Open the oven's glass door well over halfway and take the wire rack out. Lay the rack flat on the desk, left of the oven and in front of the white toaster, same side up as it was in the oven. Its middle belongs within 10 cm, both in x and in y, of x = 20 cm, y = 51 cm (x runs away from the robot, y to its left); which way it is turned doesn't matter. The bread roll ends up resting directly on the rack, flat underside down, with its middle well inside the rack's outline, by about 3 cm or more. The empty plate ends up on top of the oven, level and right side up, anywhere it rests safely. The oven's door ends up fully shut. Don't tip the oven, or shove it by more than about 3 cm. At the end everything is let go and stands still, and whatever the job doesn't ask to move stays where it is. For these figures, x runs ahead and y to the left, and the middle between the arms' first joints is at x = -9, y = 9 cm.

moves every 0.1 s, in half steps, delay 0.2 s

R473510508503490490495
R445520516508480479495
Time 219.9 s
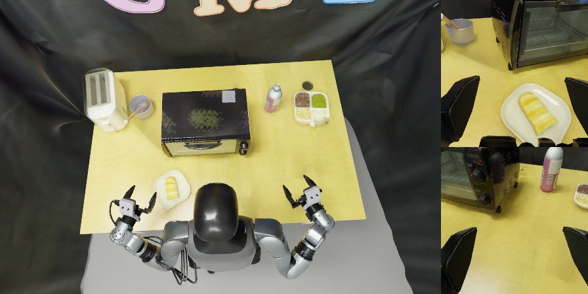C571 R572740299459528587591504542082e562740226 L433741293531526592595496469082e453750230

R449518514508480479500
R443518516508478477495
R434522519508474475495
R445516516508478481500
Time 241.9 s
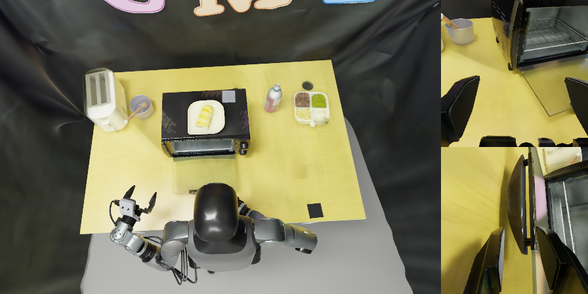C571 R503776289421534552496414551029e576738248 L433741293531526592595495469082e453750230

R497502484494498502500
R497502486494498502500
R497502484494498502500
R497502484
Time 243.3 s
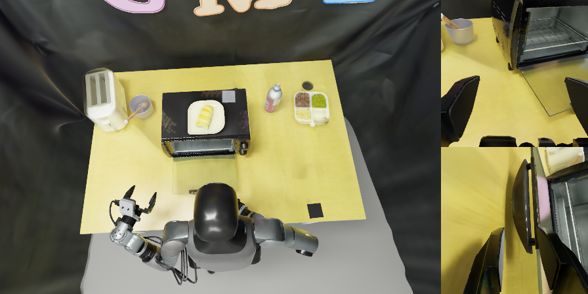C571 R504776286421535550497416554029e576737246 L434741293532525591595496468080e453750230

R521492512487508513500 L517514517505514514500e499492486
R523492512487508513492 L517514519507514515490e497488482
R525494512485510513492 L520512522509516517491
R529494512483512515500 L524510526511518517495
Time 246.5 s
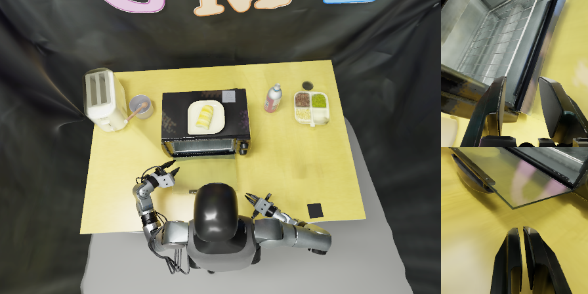C571 R530774292425528560558485580004e583725248 L460759322565537566534564431030e445752248

R517500511493508508500 L516506521505510512494
R519498513493508508500 L516504523507510513500
R517500511493510508500 L516504521507510511500
R515500509493508508500 L515504519505510510500
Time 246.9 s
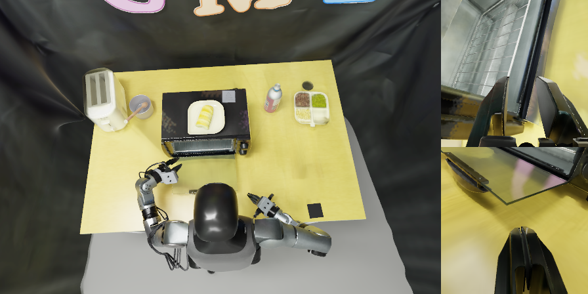C571 R533775293427528562563493578000e583725247 L463761326567540563525568431025e444752253

R515502507494508506500 L513502519505510510500
R514502507496506504500 L509502515505506508500
R512502507 L509502513506506506500
R510502505 L509498513506506506500
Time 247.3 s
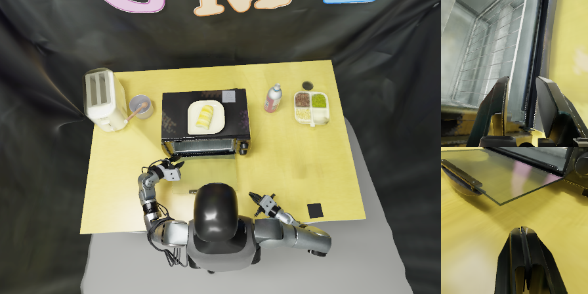C571 R534774293428527563566500575000e583725246 L465762328568542560517570431025e444751257

R508500505 L511496515506506506500
R506500504 L509496515506506506500
R506502504 L507498515506506504500
R506502504 L507498513506504504500
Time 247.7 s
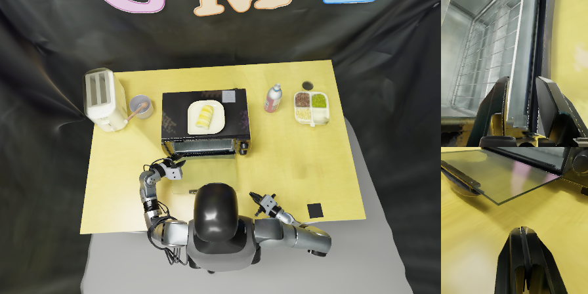C571 R535775293428527564566501575000e583725246 L466763330568544559513572432025e444751259

R504500504 L507498513504504504500
R502498504 L509494513506504506500
L509494513506506504500
L507496513506506504500
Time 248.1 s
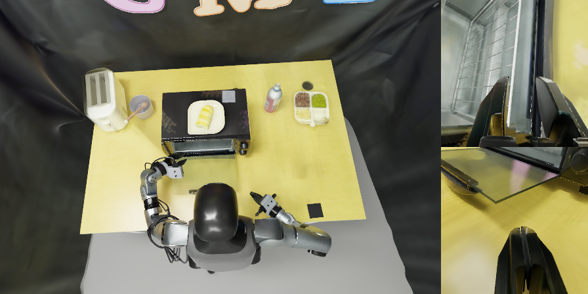C571 R535775294429528564567500574000e583725246 L467764331568545558509573432025e444750261

L507496515506506504500
L507496515506504506500
L509496513506504506500
L507494511504504504500
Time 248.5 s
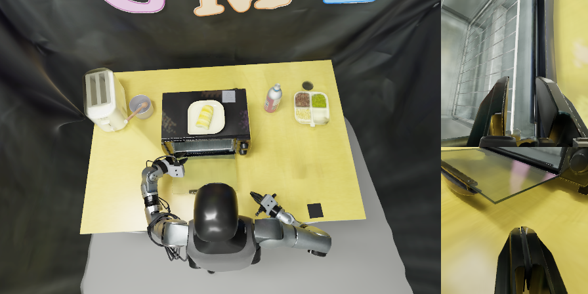C571 R535775294429528564567500574000e583725246 L468765333569546556505574433025e444750263

L505492508
L503490508
L502490506
L502490506
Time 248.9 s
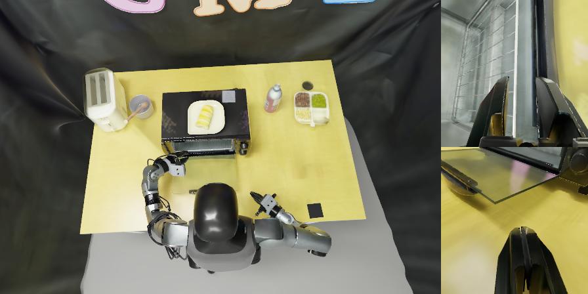C571 R535775294429528564567500574000e583725246 L469765334569547555503574433025e444750264

L502494504
L502496502
hold
hold
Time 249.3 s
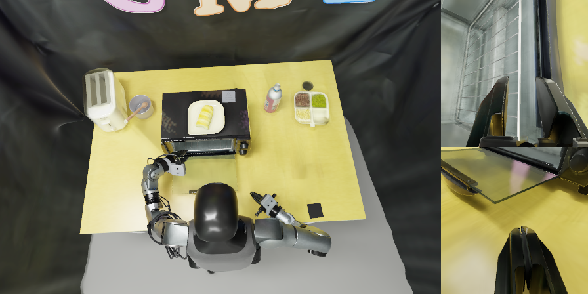C571 R535775294429528564567500574000e583725246 L469764334569546556503575434025e444749265

hold
L507504509
L515510515
L521516520
L519516515
L519516517
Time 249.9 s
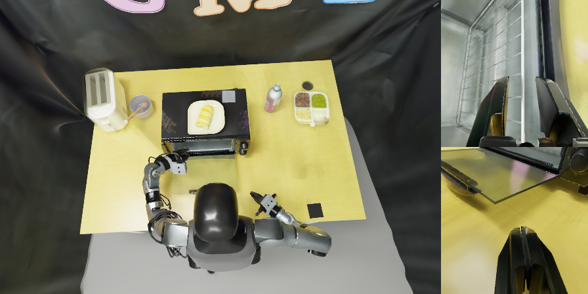C571 R535775294429528564567500574000e583725246 L471765336569546556502575434025e445749266

L521516518
L519514515
L519514513
L519514515
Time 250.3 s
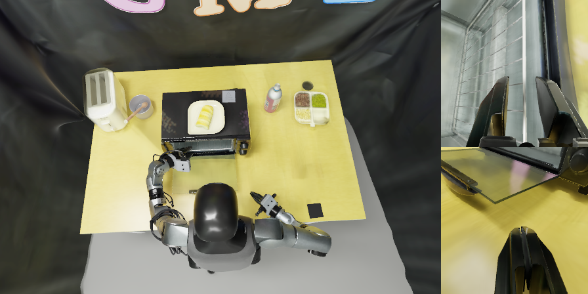C571 R535775294429528564567500574000e583725246 L474767339569547556502575434025e447750269

L515510511500498500493
L508506505500498500493
L504502500
L504504498
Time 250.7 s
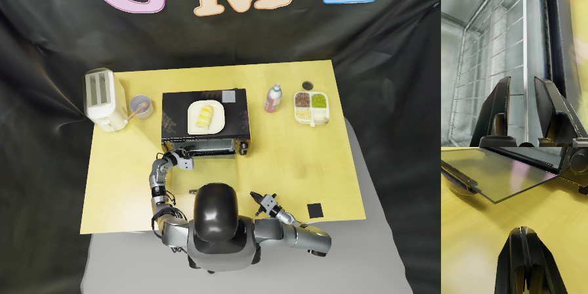C571 R535775294429528564567500574000e583725246 L476769341569546556502576435020e449750271

L502504498
L502504498
L502504498
hold
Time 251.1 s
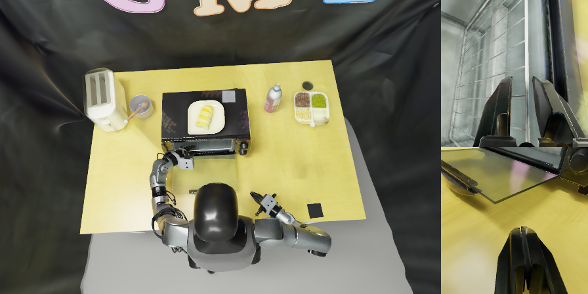C571 R535775294429528564567500574000e583725246 L477769342568546556503576435019e449750271

hold
hold
hold
L500502498500500500482
L500502500500500500482
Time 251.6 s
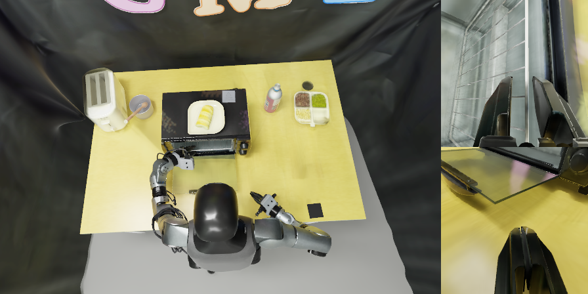C571 R535775294429528564567500574000e583725246 L477769342568546557503576435019e449750271

L500504498498502500489
L500504498498500500489
L498504498498500500489
L499504486
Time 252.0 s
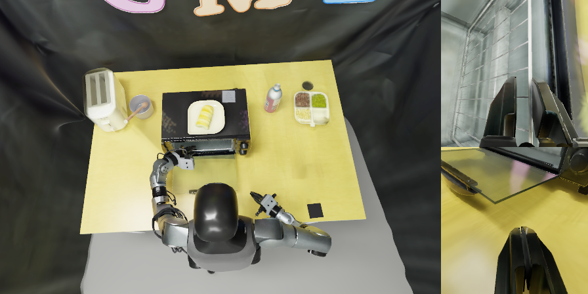C571 R535775294429528564567500574000e583725246 L477768342569545557503577436012e449750270

L502504474
L501502466
L501502466
L501502464
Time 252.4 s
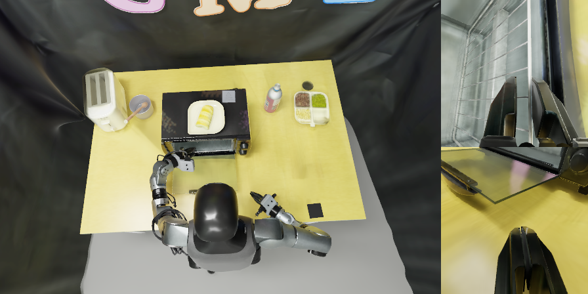C571 R535775294429528564567500574000e583725246 L477768339569544557503577436011e449751268

L501502464
L500502472
L500502472
L500502470
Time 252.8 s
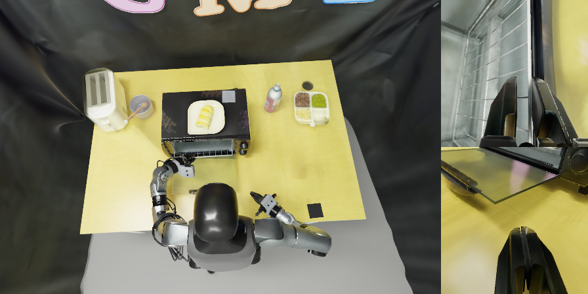C571 R535775294429528564567500574000e583725246 L478768334569544557503577436011e449753262

L501502464
L501502464
L501502464
L501502466
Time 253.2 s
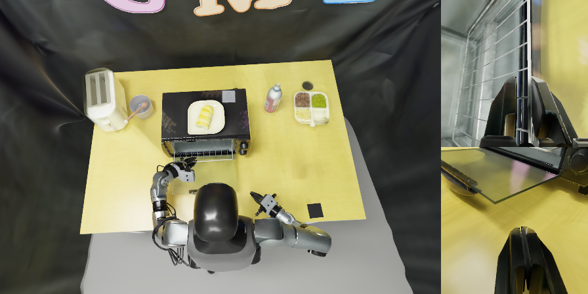C571 R535775294429528564567500574000e583725246 L478768328569544557504577436011e449754256

L500500472
L498500472
L498500468
L499500466
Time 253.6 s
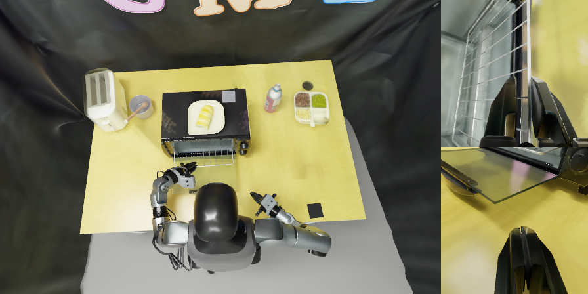C571 R535775294429528564567500574000e583725246 L478768323569544557503577436011e450754251

L499500466
L499500466
L499500466
L500500474
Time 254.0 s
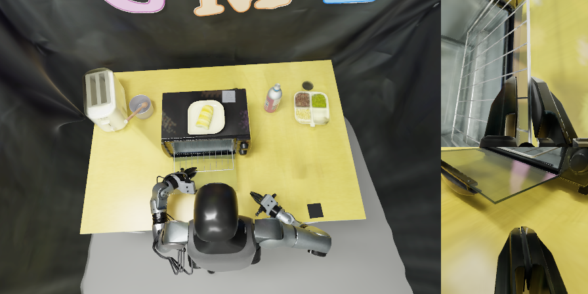C571 R535775294429528564567500574000e583725246 L479768316569545557503577436011e450754246

L500498474
L498498470
L499498466
L499496466
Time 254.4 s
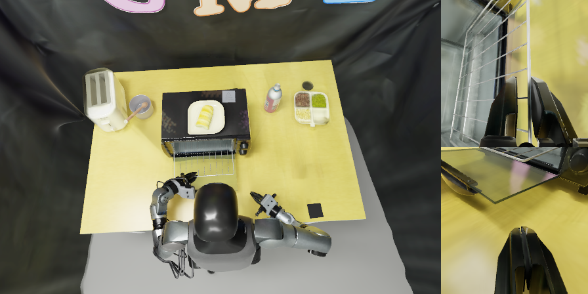C571 R535775294429528564567500574000e583725246 L479768312569545557503576435011e451754241

L498496468
L498496468
L500496478
L500492480520498502490
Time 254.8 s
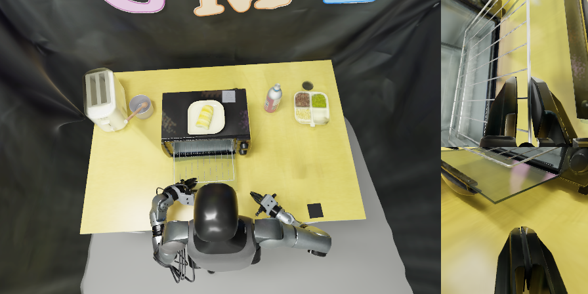C571 R535775294429528564567500574000e583725246 L479769306569545556503576435011e452752235

L500492480536498503490
L499490482548500504491
L499488488550502504491
L499488490548502502492
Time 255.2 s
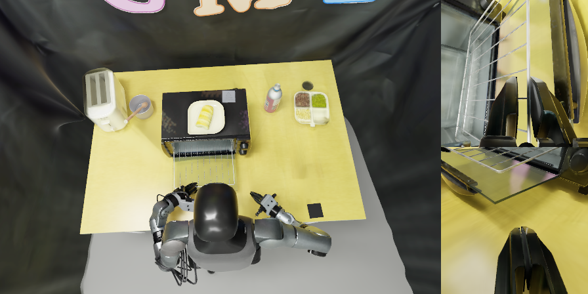C571 R535775294429528564567500574000e583725246 L479769302568540562503582443009e455752231

L499488488548502502493
L499488488548502504494
L499490486548502504495
L499492484546502504495
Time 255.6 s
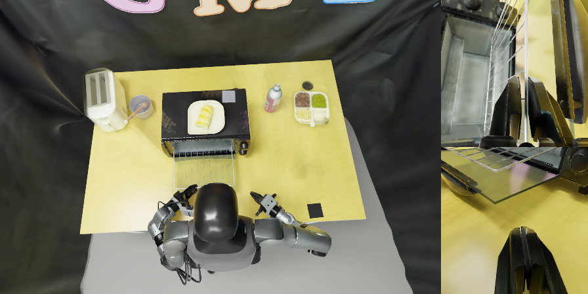C571 R535775294429528564567500574000e583725246 L479768301567522570502595469006e461753232

L500496480542502503496
L499500486526502502514
L502500494514502501510e482488479
L510494503508502499506e483492485
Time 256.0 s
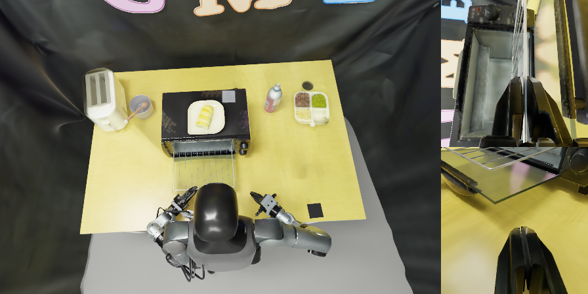C571 R535775294429528564567500574000e583725246 L479767299567505574499600494006e465755234

L515488509506502494500
L519484515507502492500
L517486515504502494500
L512488507502500494500e490496495
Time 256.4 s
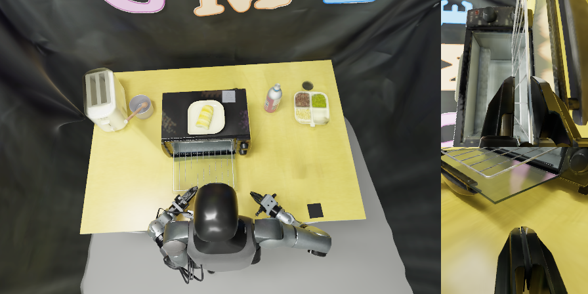C571 R535775294429528564567500574000e583725246 L480768300567504574497600498014e463754232

L506488500502500494500e487494491
L504488498504502494500
L506486500505502492500
L504488498504502494486
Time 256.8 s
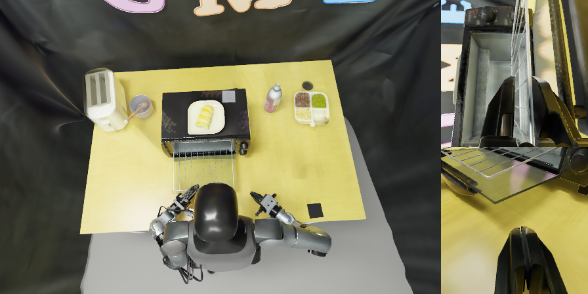C571 R535775294429528564567500574000e583725246 L481768301567505574496600497014e463754232

L504488498504500494486
L502492498
hold
hold
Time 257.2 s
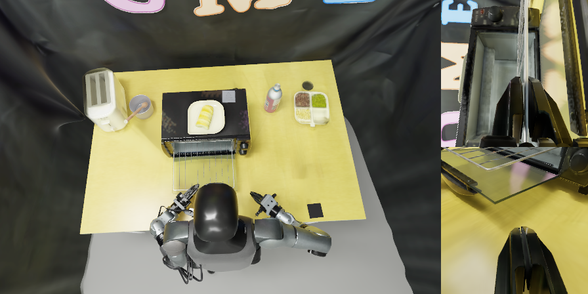C571 R535775294429528564567500574000e583725246 L481766302567501574499600500004e463754232

hold
L501500488
L502500478
L502500474502502500497
L504500478e482482473
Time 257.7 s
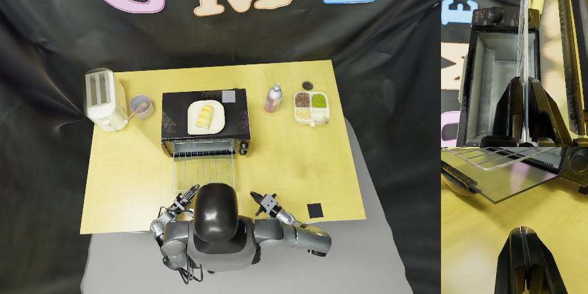C571 R535775294429528564567500574000e583725246 L481766300567501574499600499004e462753231

L504500480e478480472
L503498484
L503498488
L503498488502500500497
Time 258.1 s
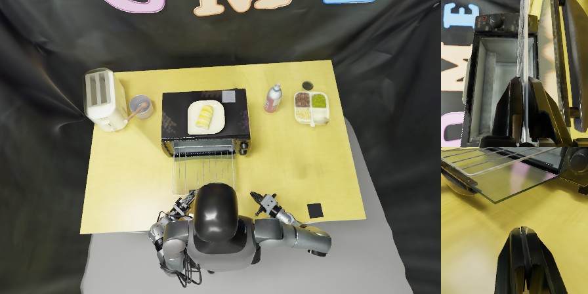C571 R535775294429528564567500574000e583725246 L482766296568501574499600500004e460751226

L501498486
L501498486e487486485
L501498488e483484485
L503498490504500500497
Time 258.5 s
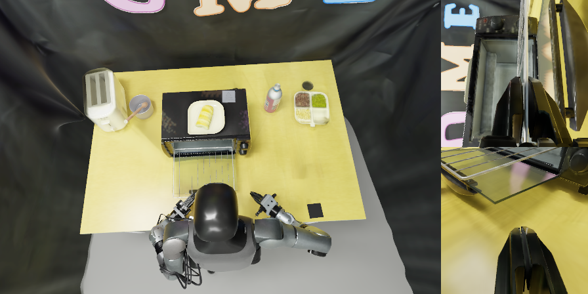C571 R535775294429528564567500574000e583725246 L482766294567501574499600500004e460749224

L503498492
L501498490
L499494492
L501492490e487486489
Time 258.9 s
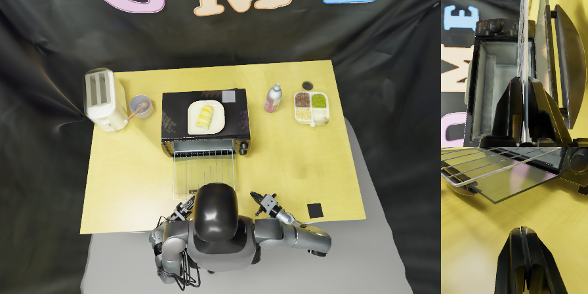C571 R535775294429528564567500574000e583725246 L482767291568501573498600500004e458746221

L501492490e483484489
L501490492506498496497
L500486496508498495497
L498490494506498496497
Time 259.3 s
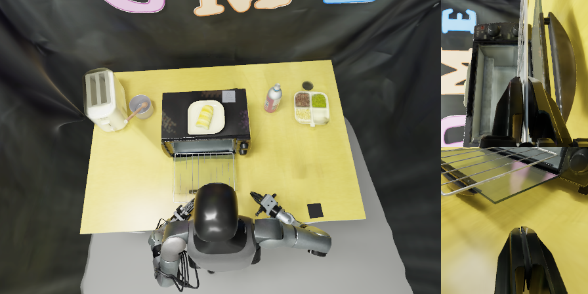C571 R535775294429528564567500574000e583725246 L482767289568503573497600499004e457744220

L498494494
L500494498e488492495
L500494500e488494497
L500492502
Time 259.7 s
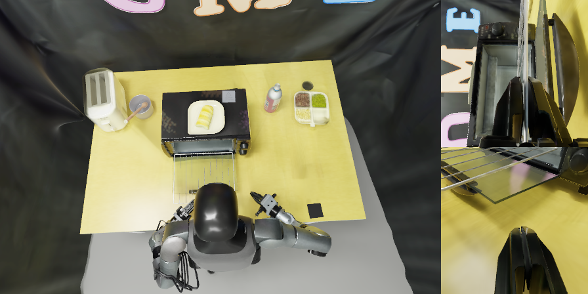C571 R535775294429528564567500574000e583725246 L482767288568501573498600501004e456743219

L498492504504498496497
L498494502
L498494502
hold
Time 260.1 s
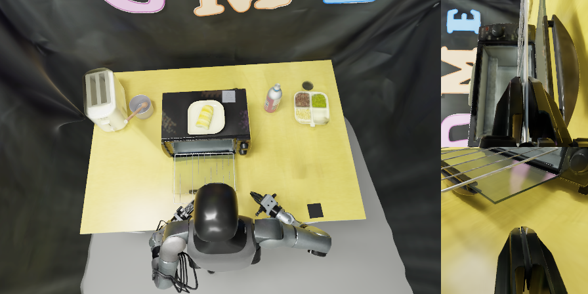C571 R535775294429528564567500574000e583725246 L483766288568500573498600502004e455743218

hold
hold
hold
hold
